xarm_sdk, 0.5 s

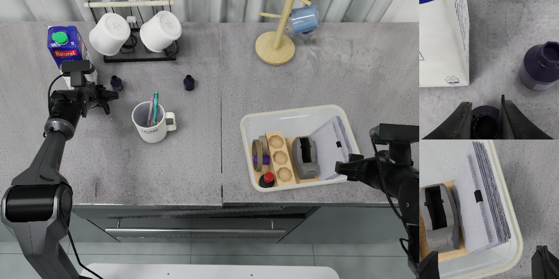R 260 -314 220, 60 -3 -80, -6 -100 -1, 60. L 526 332 52, 64 6 -76, 10 -100 0, 17. Camera -3 8 849, 44 0 -90, 1 -100 1
right.set_servo_cartesian([259.7, -313.6, 220.3, -179.4, -36.9, -4.0])
right.set_gripper_position(509)
left.set_servo_cartesian([526.1, 331.9, 51.8, 179.8, -40.3, 5.6])
left.set_gripper_position(148)

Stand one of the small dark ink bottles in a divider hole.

right.set_servo_cartesian([269.0, -320.4, 222.0, -180.8, -38.1, -4.2])
right.set_gripper_position(500)
left.set_servo_cartesian([526.2, 331.7, 51.8, 179.8, -40.3, 5.6])
left.set_gripper_position(0)
